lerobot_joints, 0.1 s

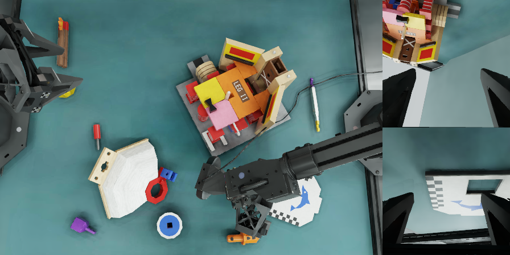R joints 19 24 15 18 75 30, -171 -184 28, -17 -48 -86, 93 -36 1, 67. L joints -1 -43 36 18 61 138, 47 206 280, 23 -58 -78, 83 54 -15, 62. Camera -158 14 784, 21 -3 -98, 0 -100 3
{"right_j1.pos": 19.1, "right_j2.pos": 23.6, "right_j3.pos": 14.8, "right_j4.pos": 18.0, "right_j5.pos": 75.1, "right_j6.pos": 30.1, "right_grip.pos": 94, "left_j1.pos": -0.8, "left_j2.pos": -42.6, "left_j3.pos": 35.7, "left_j4.pos": 18.0, "left_j5.pos": 61.0, "left_j6.pos": 138.4, "left_grip.pos": 87}

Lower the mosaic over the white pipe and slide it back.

{"right_j1.pos": 19.4, "right_j2.pos": 23.6, "right_j3.pos": 16.6, "right_j4.pos": 18.4, "right_j5.pos": 73.5, "right_j6.pos": 29.7, "right_grip.pos": 95, "left_j1.pos": -0.8, "left_j2.pos": -42.6, "left_j3.pos": 35.7, "left_j4.pos": 18.0, "left_j5.pos": 61.0, "left_j6.pos": 138.4, "left_grip.pos": 85}
